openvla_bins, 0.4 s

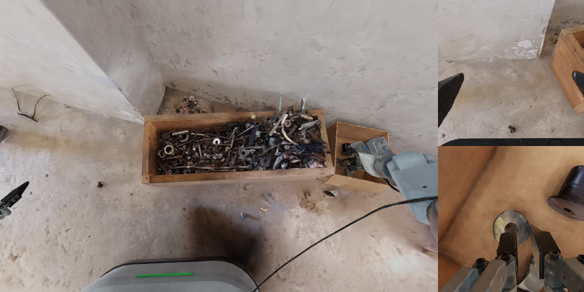R 507 64 839, -4 1 100, 91 -41 4, 14. L -486 71 468, 19 -63 76, 97 22 -6, 101. Camera 868, 0 -27 -96

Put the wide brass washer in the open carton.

129 130 136 127 128 127 73 128 128 128 128 128 128 255
